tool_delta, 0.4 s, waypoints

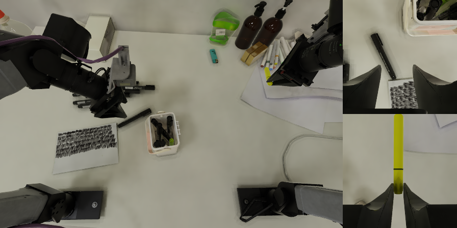R 300 391 279, -3 89 45, 85 26 -47, 13. L -131 413 198, 68 73 0, 11 -10 -99, 46. Camera 564, 0 92 39, 100 -1 0

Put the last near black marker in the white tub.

R421417424495460546487 L459456489507453502500
